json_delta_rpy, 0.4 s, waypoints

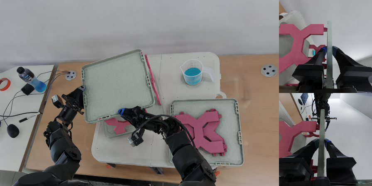R 326 107 199, 25 97 -1, 0 1 100, 13. L 428 279 199, 94 -34 0, 0 0 100, 14. Camera -3 -203 993, 44 27 -86, 14 -96 -23

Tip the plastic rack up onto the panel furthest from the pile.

{"right": {"position": {"x": -0.6, "y": 0.5, "z": -0.4}, "rotation": {"roll": 0.0, "pitch": 0.1, "yaw": 0.2}, "grip": 0.28}, "left": {"position": {"x": 0.0, "y": -2.1, "z": -0.5}, "rotation": {"roll": -0.1, "pitch": 0.2, "yaw": -0.4}, "grip": 0.00}}
